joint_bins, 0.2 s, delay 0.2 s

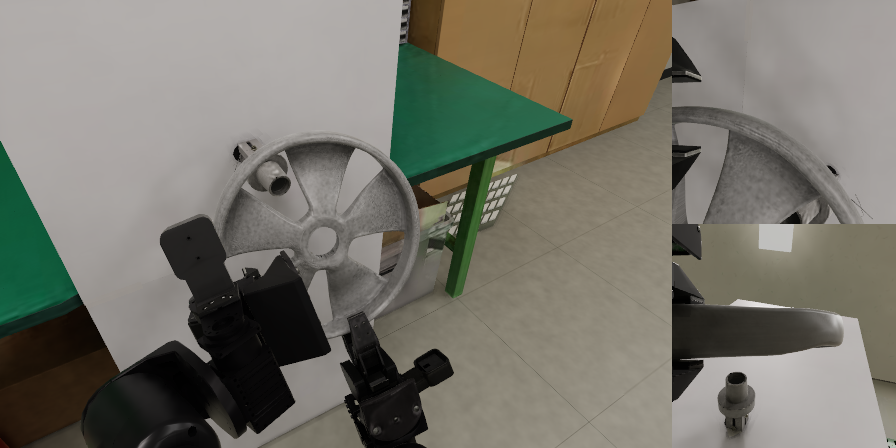R joints -14 -11 28 -74 -104 -39 67, 523 -220 21, 46 0 89, 85 -29 -44, 38. L joints -64 14 -49 -96 98 38 69, 601 -72 114, 86 -30 -42, -24 -95 19, 50. Camera 189 81 559, 60 -49 -63, -63 -78 0

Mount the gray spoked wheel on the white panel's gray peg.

128 128 128 128 128 128 128 1 121 133 118 128 135 119 127 120
